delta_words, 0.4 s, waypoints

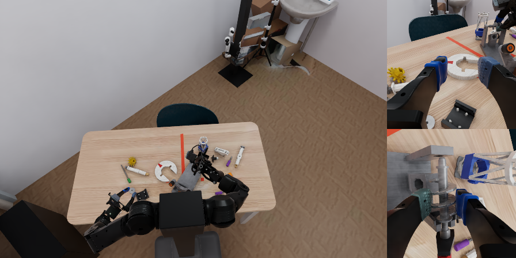R 22 1233 525, -7 81 59, 44 -50 74, 28. L -326 1160 315, 57 1 82, 82 0 -57, 37. Camera 1334, -1 86 51, 100 1 0

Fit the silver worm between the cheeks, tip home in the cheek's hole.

R down 7 close 28 L left 1 up 1 away 1 tipaway 0 open 1
